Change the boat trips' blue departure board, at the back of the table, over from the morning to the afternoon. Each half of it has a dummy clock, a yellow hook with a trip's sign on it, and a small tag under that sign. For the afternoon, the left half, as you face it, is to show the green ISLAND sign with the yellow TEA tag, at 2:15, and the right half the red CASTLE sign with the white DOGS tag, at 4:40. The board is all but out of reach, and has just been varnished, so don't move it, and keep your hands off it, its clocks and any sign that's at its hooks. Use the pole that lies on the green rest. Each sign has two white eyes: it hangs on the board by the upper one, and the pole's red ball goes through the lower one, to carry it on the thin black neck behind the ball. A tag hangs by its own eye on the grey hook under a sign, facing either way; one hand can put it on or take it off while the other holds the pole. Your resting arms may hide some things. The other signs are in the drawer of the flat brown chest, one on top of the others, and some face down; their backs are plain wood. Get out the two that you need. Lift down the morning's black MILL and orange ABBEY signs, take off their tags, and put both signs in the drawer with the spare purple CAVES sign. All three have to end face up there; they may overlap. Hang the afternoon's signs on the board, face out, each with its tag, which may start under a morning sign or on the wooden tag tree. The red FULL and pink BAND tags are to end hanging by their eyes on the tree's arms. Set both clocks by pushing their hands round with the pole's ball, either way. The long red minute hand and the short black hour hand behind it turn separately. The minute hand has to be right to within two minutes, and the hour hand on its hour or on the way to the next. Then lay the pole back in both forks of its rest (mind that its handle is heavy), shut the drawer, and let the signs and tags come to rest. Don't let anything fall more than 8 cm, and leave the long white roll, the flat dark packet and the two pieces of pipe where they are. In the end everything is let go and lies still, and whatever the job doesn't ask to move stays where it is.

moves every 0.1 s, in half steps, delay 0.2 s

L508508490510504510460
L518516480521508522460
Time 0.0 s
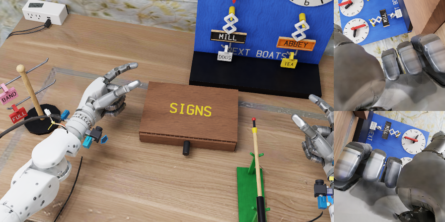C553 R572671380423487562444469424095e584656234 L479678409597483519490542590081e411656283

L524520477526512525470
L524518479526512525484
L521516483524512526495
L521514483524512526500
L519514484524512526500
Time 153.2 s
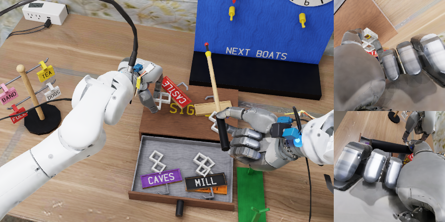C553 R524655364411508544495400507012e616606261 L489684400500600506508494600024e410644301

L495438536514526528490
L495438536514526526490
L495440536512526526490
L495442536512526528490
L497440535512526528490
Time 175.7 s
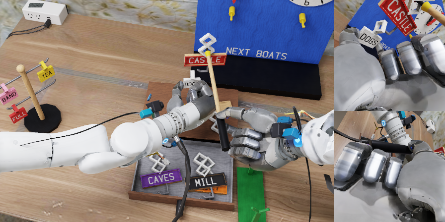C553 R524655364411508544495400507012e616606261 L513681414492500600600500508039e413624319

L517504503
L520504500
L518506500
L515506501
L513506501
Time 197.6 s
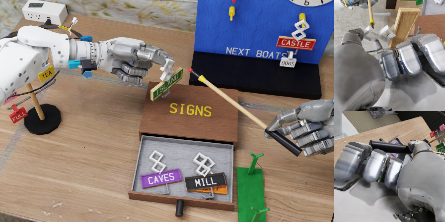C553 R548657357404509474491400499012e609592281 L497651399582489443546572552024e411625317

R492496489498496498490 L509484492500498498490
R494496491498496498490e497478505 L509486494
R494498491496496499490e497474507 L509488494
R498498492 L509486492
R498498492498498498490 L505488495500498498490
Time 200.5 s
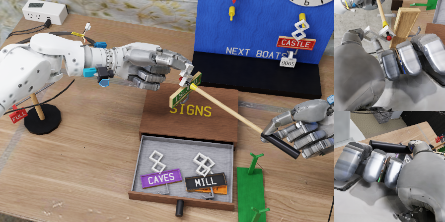C553 R546655354405509470490401502012e607588283 L507646390583488445546571554024e405629311

L500516498
L503512495
L503508495
L501506496
L501506496
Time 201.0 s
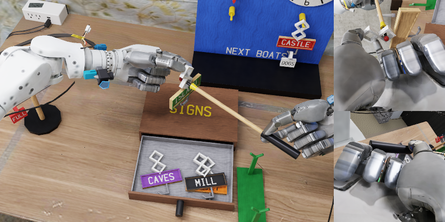C553 R546655354405509470490401502012e607588283 L507648390583488446545571554024e405630311

L502506498
hold
hold
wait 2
L500500500500500500520
L500500500500500500520
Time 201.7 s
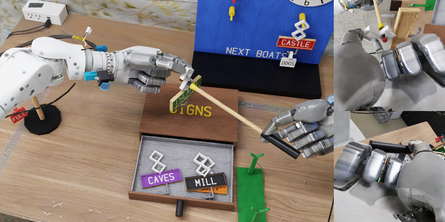C553 R546655354405509470490401502012e607588283 L507648390583488445545571554024e405630311

L500500500500500500511
hold
hold
hold
hold
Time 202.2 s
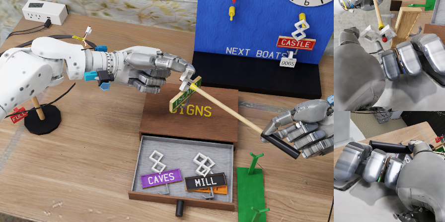C553 R546655354405509470490401502012e607588283 L507648390583488445545571554038e406629312

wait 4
L479496519500500500514
L458490535500500500514
L448490544509504506507
L448494535520510510500
Re498482502 L454500526526514515500
Re498480502 L459508519528516517500
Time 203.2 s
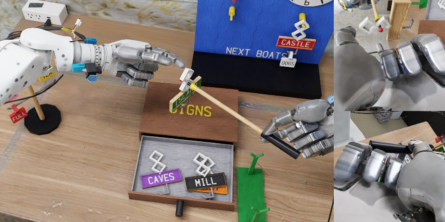C553 R546655354405509470490401502012e607587283 L497649395581495441545569556051e407626315

L462508514532516518500
L462510514532514518500
R494500501500504500491 L460508513530514518500
R490500502500508500491 L462510512530512518500
R490498502500510500491 L464508512532512518500
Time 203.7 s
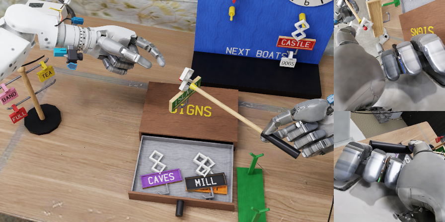C553 R546655354405510471489401502012e607586283 L487653398570525433543560567051e410619320

R490500502500512500491e506484491 L459510511531512520500
R489500504498510502491e505482493 L457510511531510522500
R495500503500510500491 L461510510531510522500
R493500506500510500491 L463510510531510522500
R491498504500510500491 L463508510531510522500
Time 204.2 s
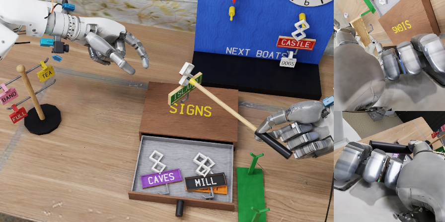C553 R543655355403510480490401504012e609585281 L478657400555555437541548577051e407615320

R489500504500512500491 L463508508531508522500e463476487
R490500502500512500491e506484491 L465508507532508524500e458476484
R491500504500510500491e504480491 L462512504530510526500
R495500503500510500491 L466508505530510524500
R493500506500512500491 L466508505530508524500
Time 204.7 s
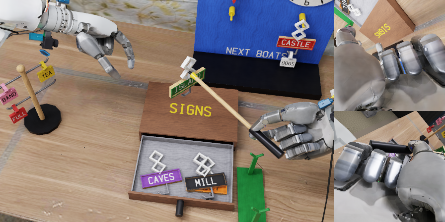C553 R540655357401510489490401504012e611584278 L469661402536580452539534585051e399611317

R493500506498512500491 L466510505528508525500
R491498506498510500491 L468514503526508525500
R491498506500512500491 L470514502528506527500
R491498506500512500491 L470512502528506527500
R493500504500512500491 L471512498526508527500
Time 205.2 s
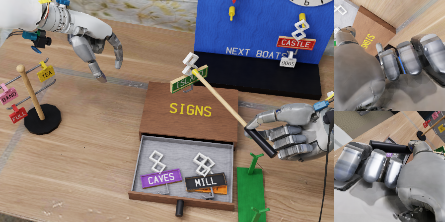C553 R538655358401510498490401506012e612583276 L461664404512596473539520590051e392608312

R491500506500512500491 L471512500524508528500
R491500504498512500491 L471512500526508527500
R491500504498512500491 L474512501526506527500
R493500506500512502491 L473514499524506528500
R493500506500512502491 L475514499524508528500
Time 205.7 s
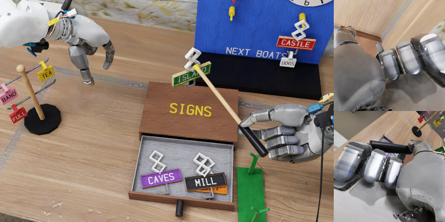C553 R535655359401510508491401507012e614584272 L453667405484599500542507591051e385606306

R493500504498512500491 L475516499524508528500
R490502502498512500491 L475516497524508528500
R491500506500512500491 L477516497522508528500
R493500504498512500491 L477516497522508528500
R493500504498512500491 L477516497522508528500e494520483
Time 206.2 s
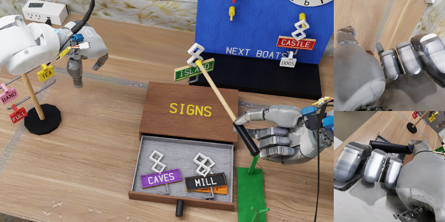C553 R532655360402510516491401507012e615584270 L447670406462590521547499588052e382607302

R493502506498512500491 L477518497521508530500e494522483
R493502504498512500491 L479518496520508528500
R493502504498512500491 L483518497522510528500
R493502504498512500491 L479520496520510528500
R493502504498512500491 L476522495520508528500
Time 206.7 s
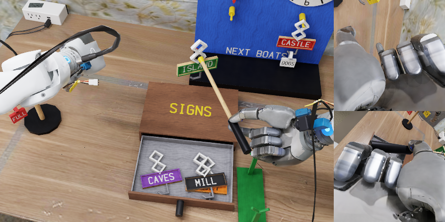C553 R530655361404510525492401508012e616584268 L441672408442569543554493584052e381610299

R492504502498512500491 L477518497521508530500
R492504502498512500491 L476522495519508531500
R492506502498514500491 L479522496518510529500
R492506502496514501491 L481522496520510528500
R492506500496512501491 L477522497518510529500e500530482
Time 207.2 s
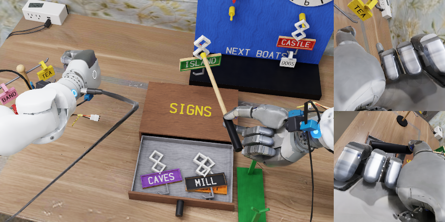C553 R527654363407510535493401509012e617585267 L434675409430538561564493577052e380615296

R496506501498508500491 L487520495508506517500e501524485
R498508498498506500491 L487518497507504515500
R498508500496508501491 L488506502514506518500
R498508500496510501491 L485514499512506518500
R496506501496508501491 L485516497510506516500
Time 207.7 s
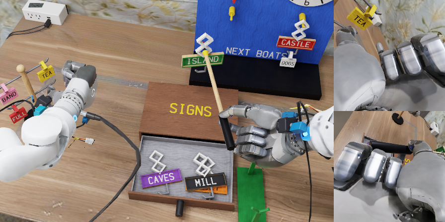C553 R525654364409510541494401509012e617585266 L430677409429516569569496572052e381620293

R496508499496508501491 L485514499510506516500
R496508499498508498491 L487514499512506518500
R497508496498506498491 L489512498509504514500
R499508496 L495512497
R502508498
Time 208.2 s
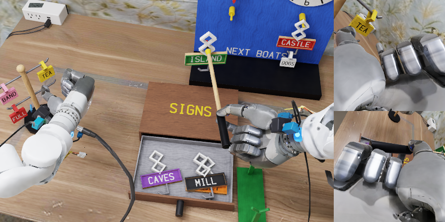C553 R524654364411510545494401509012e617586267 L427680409431500573573500569052e381622292

R504508497
R504508497
R502504500
hold
hold
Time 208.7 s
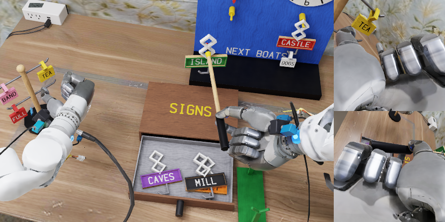C553 R524655364412510546494401510012e617586267 L427680409431500573573500569052e381623292

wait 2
L488498513
L480498521
L478496523
L482492522
L483492518
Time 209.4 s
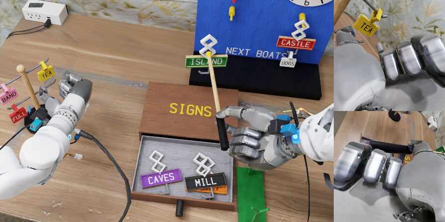C553 R524655364412511546494401511012e617586267 L424681412432500573573501568052e381622292

L487492515
L487494515
L487492515
L487492515
L490492512
